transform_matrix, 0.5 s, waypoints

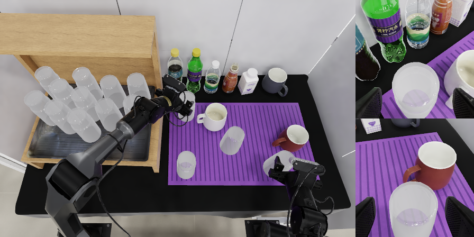R 203 -360 159, 81 -22 -54, -26 -96 0, 69. L 441 -23 174, 59 -47 -66, -62 -78 0, 70. Camera -1 -5 865, 46 0 -89, -1 -100 -1
right matrix: 0.518 -0.263 0.814 0.203 -0.139 -0.965 -0.224 -0.360 0.844 0.003 -0.536 0.159; gripper: 0.069
left matrix: 0.514 -0.623 0.590 0.441 -0.409 -0.782 -0.469 -0.023 0.754 0.000 -0.657 0.174; gripper: 0.070

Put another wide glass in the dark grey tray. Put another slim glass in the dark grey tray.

right matrix: 0.520 -0.277 0.808 0.204 -0.149 -0.961 -0.233 -0.363 0.841 0.001 -0.541 0.154; gripper: 0.070
left matrix: 0.508 -0.619 0.599 0.447 -0.400 -0.785 -0.472 -0.025 0.763 0.000 -0.647 0.173
